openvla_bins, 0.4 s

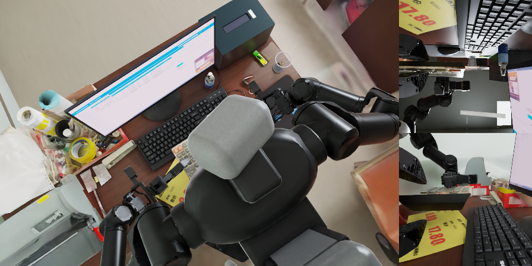R 100 23 1109, -82 53 19, 25 4 97, 60. L -46 107 1106, 74 -64 20, 6 -22 -97, 16. Camera 1232, 0 -17 -98

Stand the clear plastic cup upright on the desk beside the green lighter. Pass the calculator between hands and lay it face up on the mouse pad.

116 131 132 130 126 123 165 128 128 128 128 128 128 0
